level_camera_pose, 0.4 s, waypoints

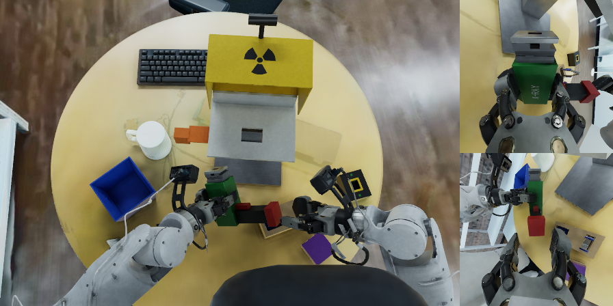R 139 834 143, -84 49 23, 52 64 56, 64. L -20 903 199, 51 65 57, 81 -58 -7, 66. Camera 1030, 0 94 33, 100 0 0
R535708286416549523552564556064 L495726300551565557581442493066

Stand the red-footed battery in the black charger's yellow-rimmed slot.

R528715286415548522551565557064 L495726300551565556581442493030
